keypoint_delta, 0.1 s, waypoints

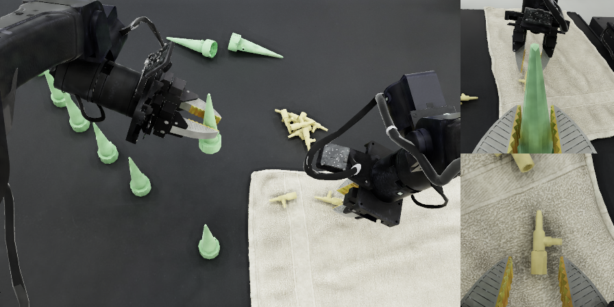R 154 681 294, -40 91 11, 29 1 96, 27. L -37 550 345, 91 32 -25, -21 -15 -97, 17. Camera 716, -1 88 48, 100 2 0

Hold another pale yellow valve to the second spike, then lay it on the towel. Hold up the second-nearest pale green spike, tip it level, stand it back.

R501479498497499496499499505 L500500500507494519493505481
